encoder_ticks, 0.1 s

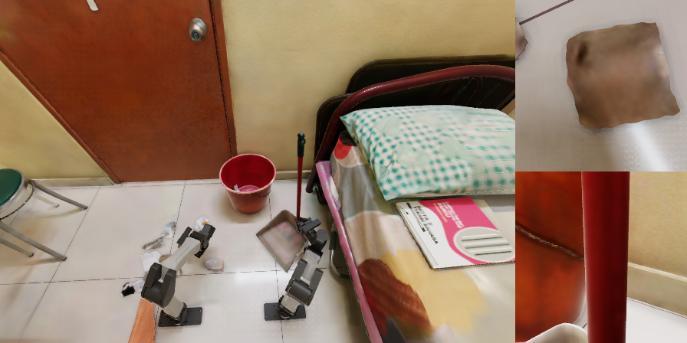R joints -35 94 40 50 -59 -10, 404 -357 160, 91 42 -4, 42 -90 11, 17. L joints -22 97 63 -53 -32 -84, 293 188 50, 24 48 -84, 89 -46 -1, 33. Camera -86 -115 1209, 62 -3 -78, -5 -100 0
1650,3116,2498,2620,1372,1937,17,1798,3147,2760,1443,1680,1096,33

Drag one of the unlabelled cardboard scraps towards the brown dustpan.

1647,3112,2516,2626,1358,1939,0,1871,3138,2750,1573,1666,1278,36
